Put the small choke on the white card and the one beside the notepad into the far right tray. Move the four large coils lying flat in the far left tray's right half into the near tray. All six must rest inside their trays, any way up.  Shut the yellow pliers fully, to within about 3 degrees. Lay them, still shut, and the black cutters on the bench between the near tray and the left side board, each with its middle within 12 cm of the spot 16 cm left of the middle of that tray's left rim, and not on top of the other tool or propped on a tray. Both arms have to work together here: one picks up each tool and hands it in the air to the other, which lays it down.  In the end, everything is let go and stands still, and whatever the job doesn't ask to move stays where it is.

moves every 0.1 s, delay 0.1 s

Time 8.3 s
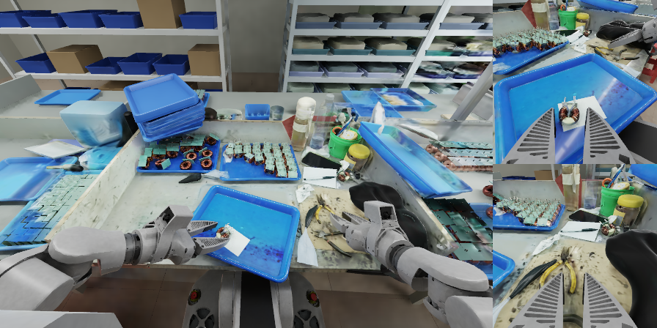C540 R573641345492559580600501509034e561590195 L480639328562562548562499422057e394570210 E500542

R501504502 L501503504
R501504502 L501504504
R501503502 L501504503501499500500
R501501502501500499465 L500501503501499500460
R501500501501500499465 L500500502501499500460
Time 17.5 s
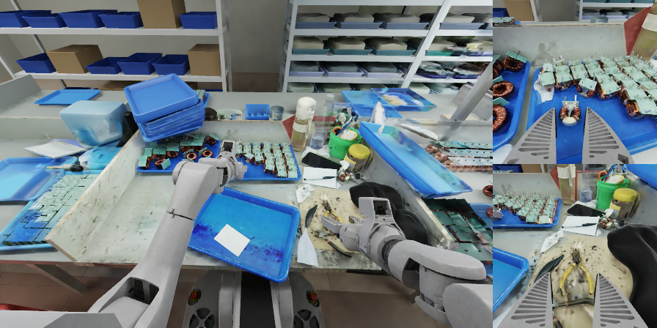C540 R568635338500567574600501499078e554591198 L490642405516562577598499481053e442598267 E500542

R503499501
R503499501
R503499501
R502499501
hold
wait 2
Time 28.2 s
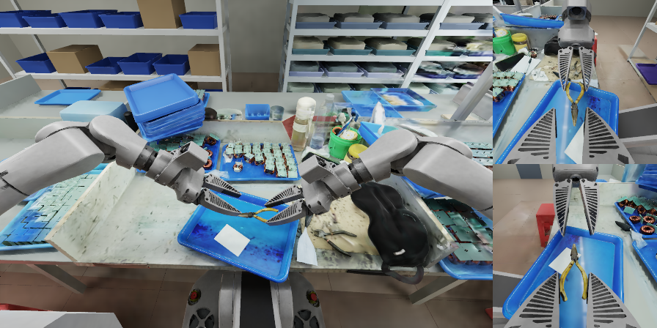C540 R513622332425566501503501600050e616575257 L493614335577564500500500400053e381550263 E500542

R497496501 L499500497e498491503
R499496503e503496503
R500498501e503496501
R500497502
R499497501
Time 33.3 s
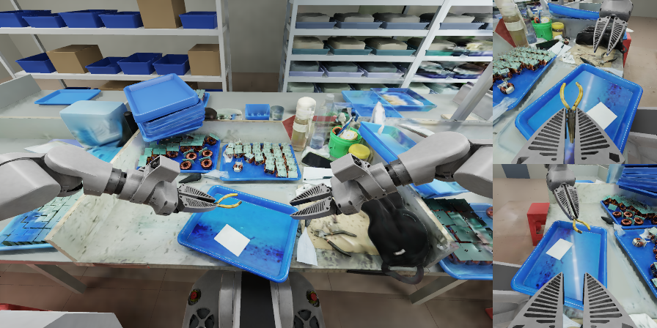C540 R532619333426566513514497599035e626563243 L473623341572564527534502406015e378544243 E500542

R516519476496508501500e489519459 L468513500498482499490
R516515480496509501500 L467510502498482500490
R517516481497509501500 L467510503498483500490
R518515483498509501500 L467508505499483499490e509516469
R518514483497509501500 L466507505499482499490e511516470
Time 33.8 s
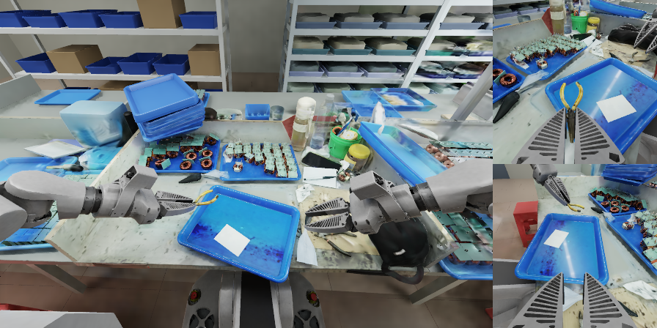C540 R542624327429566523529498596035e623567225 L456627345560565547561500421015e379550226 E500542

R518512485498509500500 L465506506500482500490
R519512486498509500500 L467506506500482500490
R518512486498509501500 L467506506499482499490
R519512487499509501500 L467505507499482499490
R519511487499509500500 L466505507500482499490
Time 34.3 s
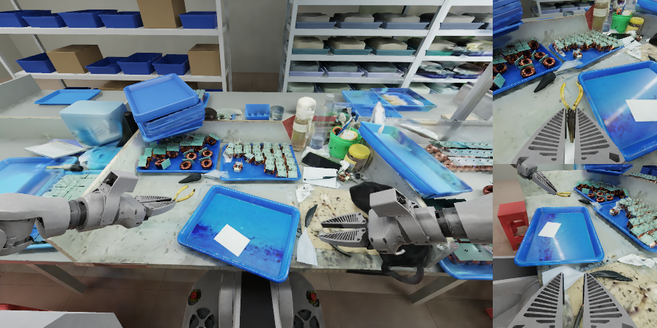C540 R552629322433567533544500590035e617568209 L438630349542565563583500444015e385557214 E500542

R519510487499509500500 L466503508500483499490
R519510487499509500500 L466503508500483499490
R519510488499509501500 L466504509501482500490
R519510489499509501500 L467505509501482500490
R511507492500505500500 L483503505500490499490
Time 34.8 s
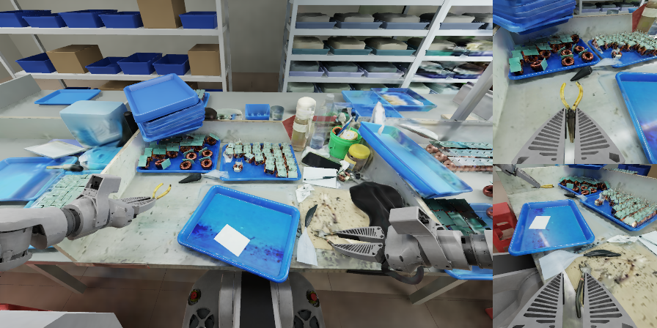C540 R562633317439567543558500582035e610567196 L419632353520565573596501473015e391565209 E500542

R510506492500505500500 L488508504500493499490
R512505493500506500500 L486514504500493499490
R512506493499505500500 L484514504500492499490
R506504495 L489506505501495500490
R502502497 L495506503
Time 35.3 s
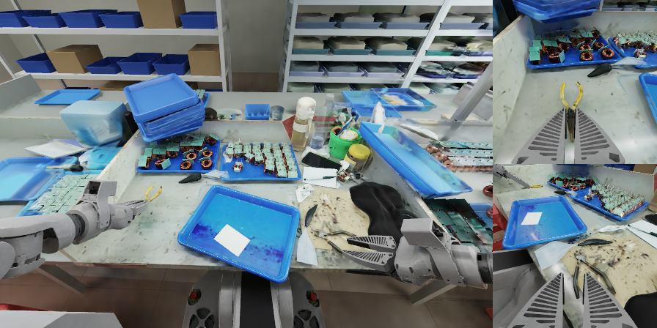C540 R568636314443567548565501576035e606566190 L413638355511566575599499486015e396571208 E500542

R502502498 L497509502
R502501499 L498510501
R501501499 L498508500
R501501498 L498507500500499500490e504504499
R500501498 L499506500e505505499
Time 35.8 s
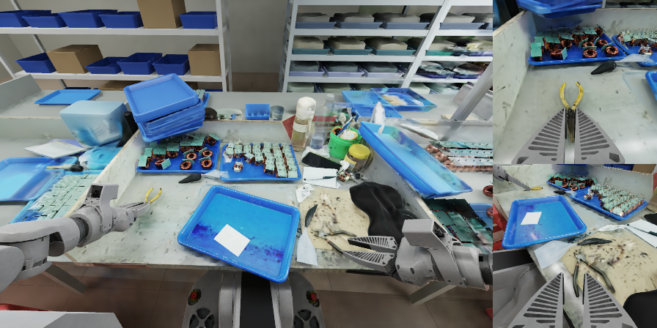C540 R568636314443567548565501576035e606566190 L411642355510565575599500487015e396572209 E500542

R500501499 L500505501
L499506501
L498505501
L499502502
L499501501501499500526
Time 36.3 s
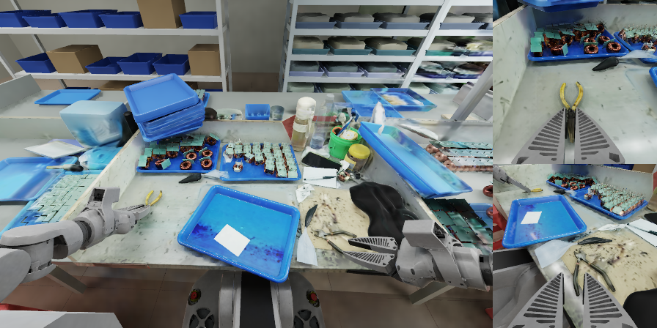C540 R568636314443567548565501576035e606566189 L411645355509566575599500488015e397573209 E500542

L499500501501499500526
L499499501501499500521
hold
hold
hold
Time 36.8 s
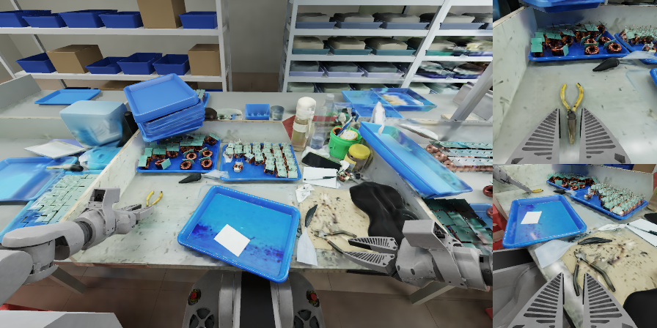C540 R568636314443567548565501576035e606566189 L411645355509565576599500489038e398574208 E500542

hold
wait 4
R498505503
R496510505500499500500
R498508509
R499503508
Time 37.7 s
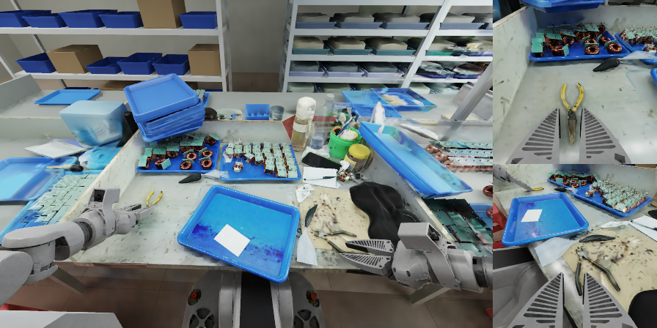C540 R567639314443567547564502576035e606566190 L411645355509565576599500489038e398574208 E500542

R500502506
R500504504501499500500
R501504504
R500504504
R499504504
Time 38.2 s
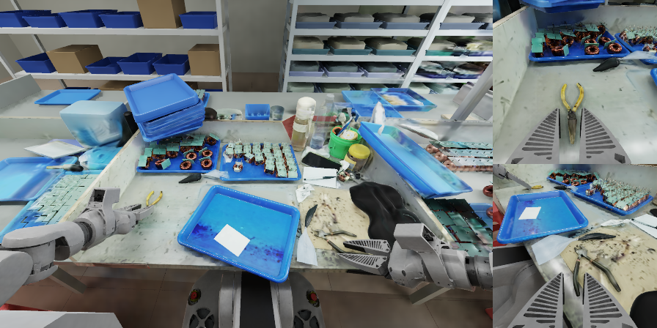C540 R567642315442567547564501577035e606568192 L411645355509565576599500489038e398574208 E500542

R500504504
R501502504
R501499504501500499465
R501499504501500499464
R500499503501500500485
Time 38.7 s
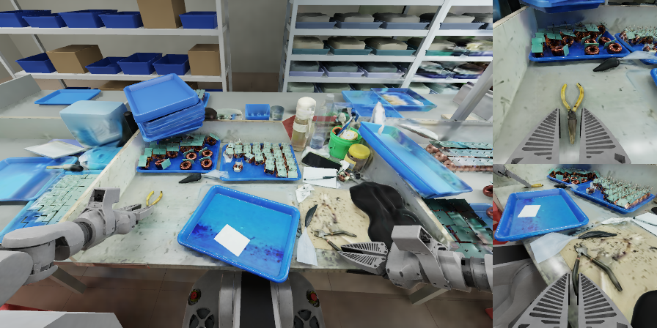C540 R567644315442567547564501577012e606568192 L411645355509565576599500489038e398574208 E500542

R500499502501500500491
R500498503500500500491
R500498502500500500491
hold
hold
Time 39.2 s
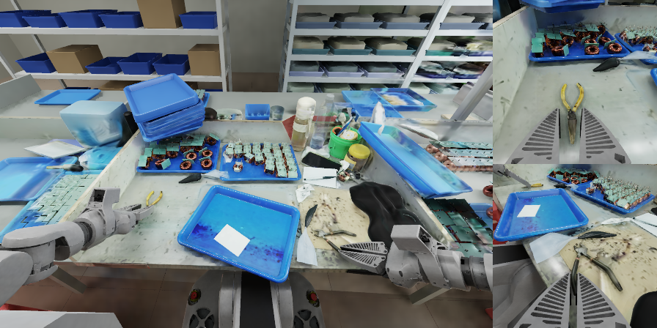C540 R567644316443567547564501577009e606568193 L411645355509565576599500489038e398574208 E500542

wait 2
R500488501 L500487496
R500478500 L499473493
R496476498 L505470490499503500500
R494477497499498500491 L512473489499506500500
R488480500499496500491 L523480490499510500516
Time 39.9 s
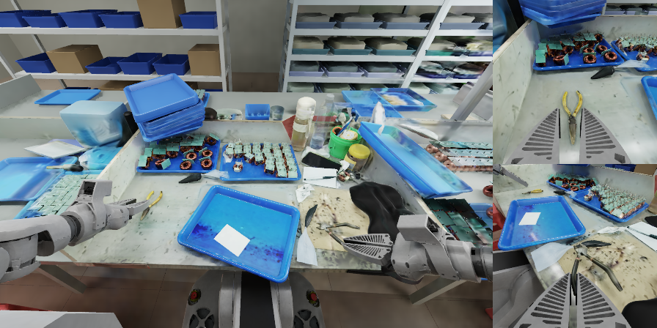C540 R567634317443567548563500577009e608567193 L411634353510564576599500487038e397571206 E500542

R483483503499495500491 L531486491499514499516
R478486507500493500491 L534491493499516499509
R476490509500492500491 L535492496499516500500
R474494509500492500491 L533494497499516501500
R474495510500492500491 L533493497500516501500
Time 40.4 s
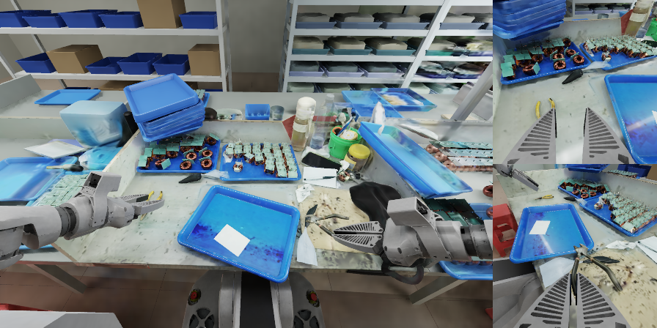C540 R558628320438567541555501583009e613567201 L427627350529565571593499463053e390563208 E500542

R474495511500492500491 L534494496500516500500
R476496513501492500491 L534494496500516500500
R478496513501492500491 L533494497500516500500
R478495514501492499491 L533493498500516500500
R478495514501492499491 L532491499500516501500
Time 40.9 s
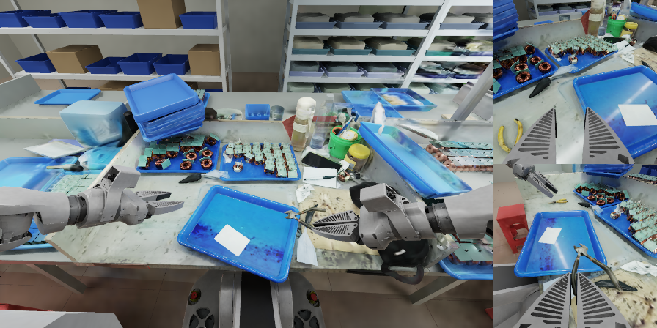C540 R544626324432567531543501590009e619568215 L445624347548565560579499438053e384556216 E500542

R478495514501492499491 L532491499501516501500
R479494515501493499491 L533490499501516500500
R479494516501493499491 L532491499500516500500
R479494516501493499491 L532490500501516501500
R480492518502493499491 L533488501501516501500
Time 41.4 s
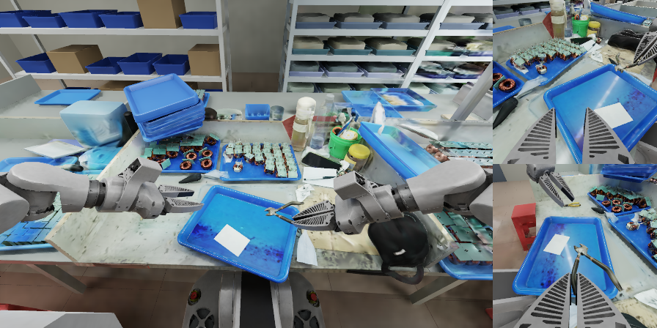C540 R531625328429567520529502596009e623567233 L463622345562565544558499419053e379551230 E500542

R480491519502493499491e495508537 L533487500501516500500
R480489521502493500491e490514537 L531486502501516500500e498491537
R481488521503493500491 L528487503501514500500e500496535
R484490519503495500491 L521485508503511501500
R487492515502496500491 L517487507503509501500
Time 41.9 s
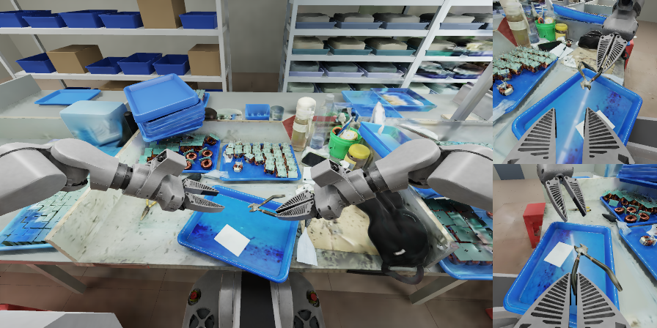C540 R520623333427567511516502599009e621570249 L480619342572565524534497406053e378547247 E500542

R493495510 L508490507502505500500
R495496508501498500491 L506491506502505500500e503508510
R494500505 L509495502501505500500e504511511
R494499506501498500491 L510493503500504500500
R495499504 L506495503500503500500
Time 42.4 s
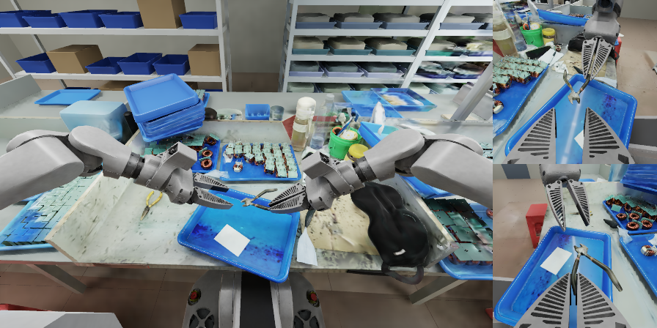C540 R516621337426567509512501599009e618573256 L486616342574564517523499403053e379548255 E500542

R495499504500498500491 L504495504501503500500
R496500503 L504497502
R497500505 L504496502500502500500
R497501503500499499491 L505497501500503500500
R497501502 L504497502e503507506
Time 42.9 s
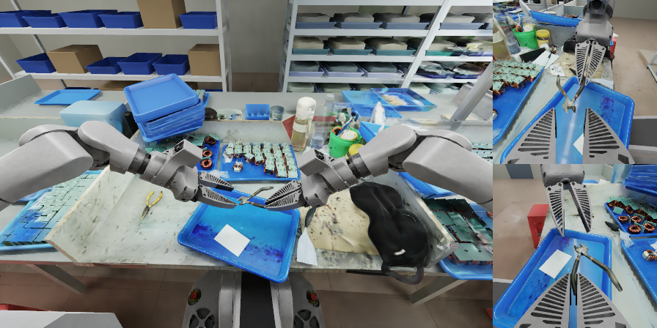C540 R513620338426567507509500600009e617574259 L489615342575564513518499402053e380549259 E500542

R499500503 L502497502e502506503
L501498501
R501502500 L499499501
R501503500 L498499500
R501502500
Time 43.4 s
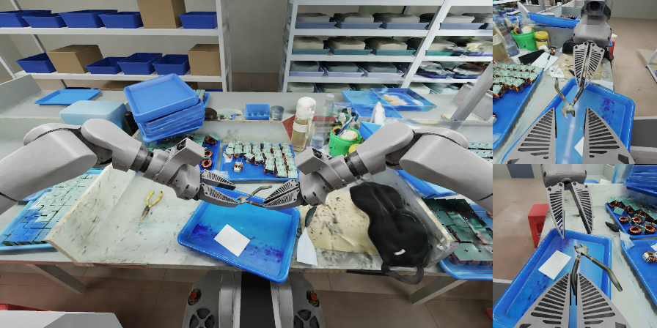C540 R512620339426567506509500600009e616574261 L490615343576564513517500401053e381551260 E500542

hold
hold
hold
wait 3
L506506504500503500500
L510511506500504500500
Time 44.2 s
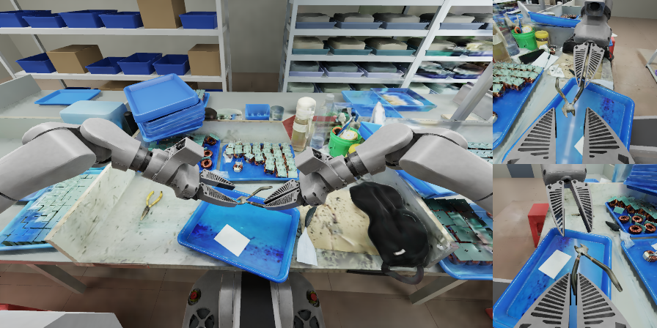C540 R513620339426567506509500600009e616574261 L490616342575565512516499401053e381551260 E500542

L510505513502503500500
L507500509
L507499507
L507503504
L507504504
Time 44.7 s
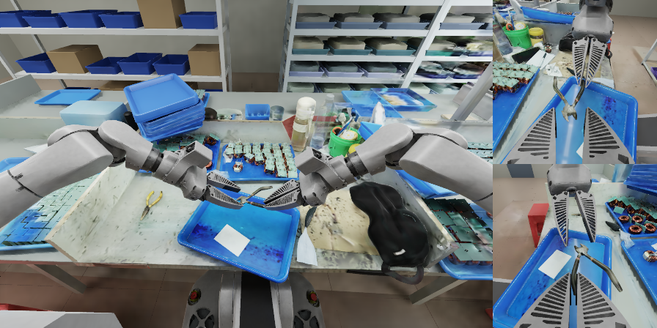C540 R513620339426567506509500600009e616574261 L494619344575565509513499401053e383554265 E500542

L505503505500500500500
L504503504
L504503504
L504504503
L504503504501500500500
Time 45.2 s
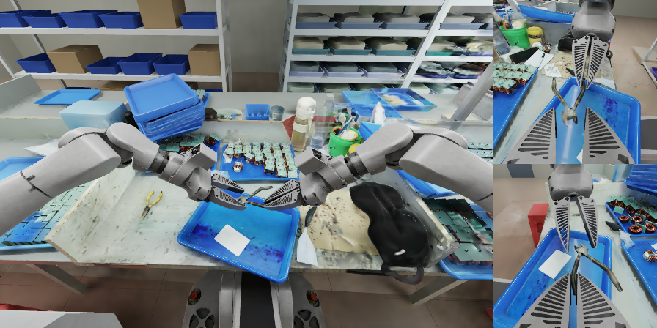C540 R513620339426567506509500600009e616574261 L497621344576565508512499401053e385556267 E500542

L502502504501500500460
L501500503501500500460e499496503
L501500503501500500466e499496502
L500499502501500499474
L501499502501500499474
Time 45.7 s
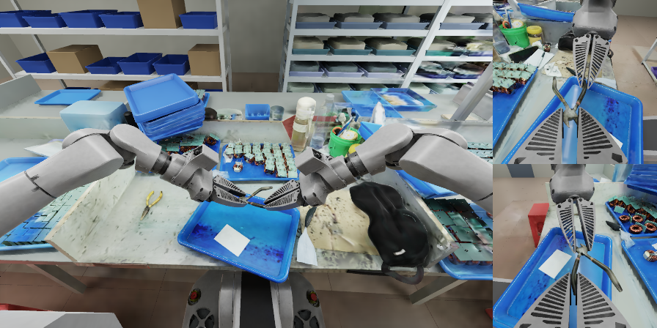C540 R513621338426567506509501600009e616574261 L497622345575565509512499401026e385555268 E500542

L501499502500500500474
L501499502
L500499502
hold
hold
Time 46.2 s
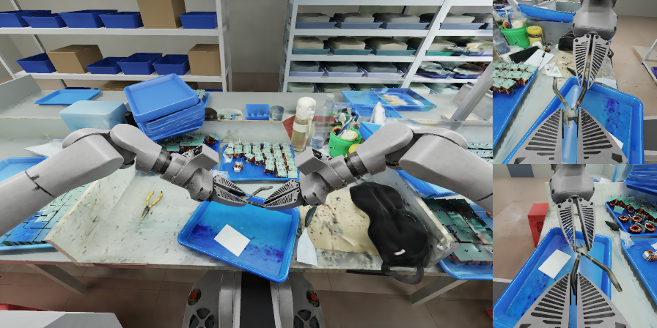C540 R513621339426567506509500600009e616574261 L497622345575565509512499401026e385555268 E500542

R499500500500499501523
R499500500500499501523
R500501499500499500518
hold
L501500499500500500477
L501500499500500500477
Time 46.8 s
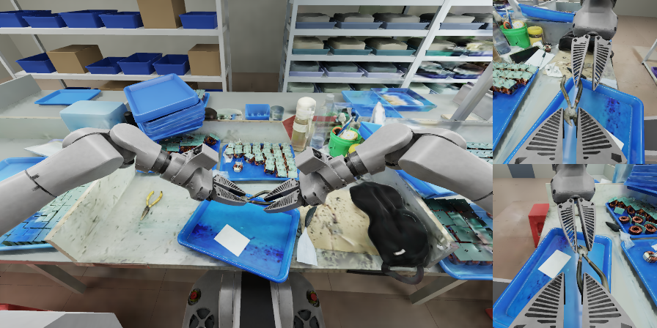C540 R513620339426567506508500600031e616574261 L497622346575565509512499401024e385555268 E500542

L500500500500500500477
R514497499 L489500498
R527494499500501500500 L478500497
R534497503500505499517 L471504496500497500490
R534502505500507499517 L471506495499496500490
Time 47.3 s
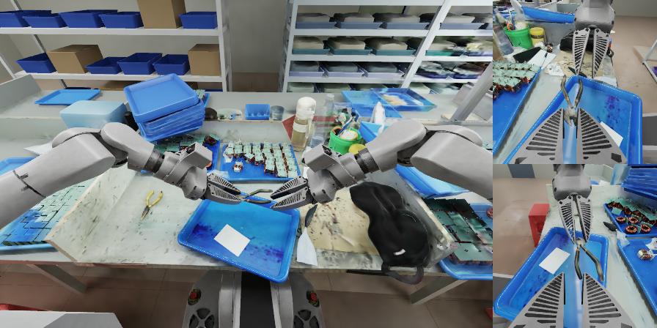C540 R519618340426567508509499600035e619571258 L492620346576564510513501401023e383553265 E500542

R532506510500509498509 L471510494498494501490
R530509513500511498500 L471510496499492501490
R529509516500513498500 L472512494499491500490
R529512515500513498500 L473513492498490500490e497502470
R529511514500513498500e498507484 L473514492497490501490e499508469
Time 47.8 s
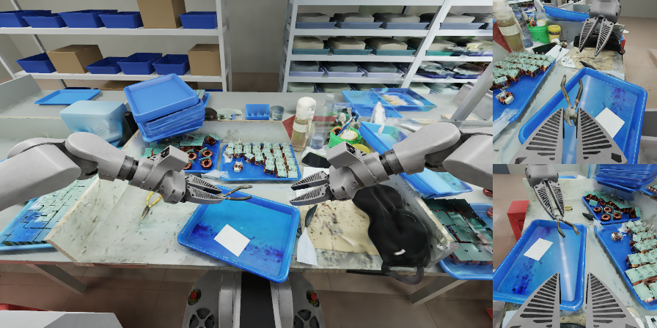C540 R535619348431568523527495596047e623567250 L477621348574564522527502404023e379547253 E500542

R529511515500513498500e495511485 L475516491497490500490
R527511515500513498500 L474514493498490500490
R527509516500513498500 L473514493498490500490
R528508517501513498500 L473513494498490500490
R528507517501513498500 L473513495498490500490
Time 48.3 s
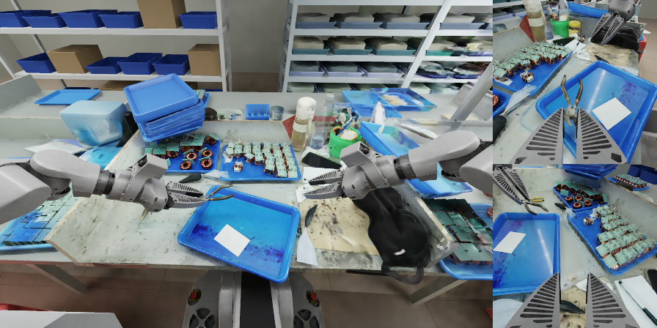C540 R550622357440570539548492588047e622569244 L463624348569564535544501410023e378549239 E500542

R528508517501513498500 L473512496498490500490
R529508518501513498500 L473511496498489500490
R529507518501514498500 L473510496498489501490
R530506518502514498500 L473510496498490501490
R529506518502513498500 L472510497499490500490
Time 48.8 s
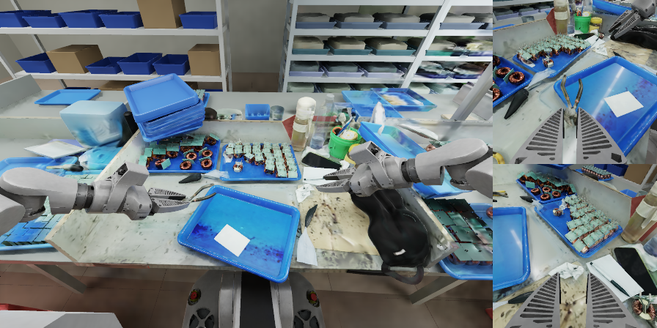C540 R564625367453571553566488574047e620573241 L450627348561564546560500420023e380552227 E500542

R529507518501513498500 L472509498499489500490
R530505519501513498500 L472509498499489500490
R530504520502513498500 L472510498499490500490
R530505521502513498500 L473513498499490500490
R530505520502514498500 L473516498499490501490
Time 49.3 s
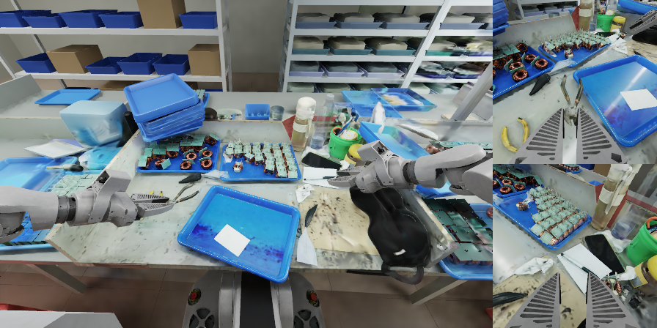C540 R578628376469571564580484557047e616578242 L436630349553564556573500432023e382555218 E500542

R528503519502513498500 L479519498499493501490
R523503515501510499500 L485519498499495500490
R520502513501508499500 L490516499500497500490
R513501508501505499500 L494509500
R510501506500504499500 L497508500
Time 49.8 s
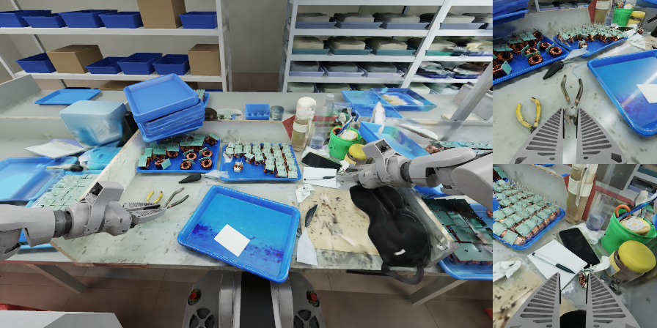C540 R589630383482570570589481542047e611583245 L428638348547564561579500439023e385557215 E500542

R512502507500505499500 L498510500
R512501507501505499500 L498509500
R510501505501504499500 L498506501
R508502504500503499500 L499505501500499500490
R508501504500503499500 L499505501
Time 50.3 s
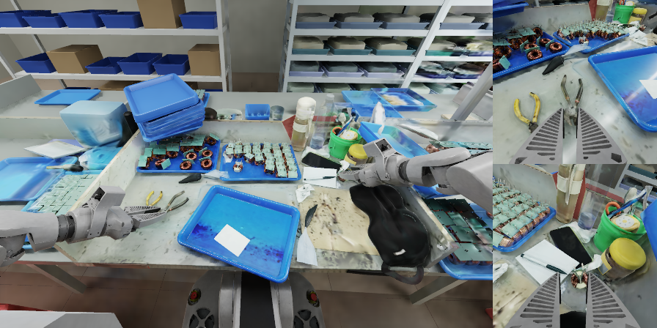C540 R593631386487569571591479537047e609584246 L428642348546565561580500440023e385558215 E500542

R508500504500503499500 L499505500
R508501503500503499500 L498505500
R508501504501503499500 L498505501
R506501502 L499503501
R503500501e504497500 L499501501500500501529
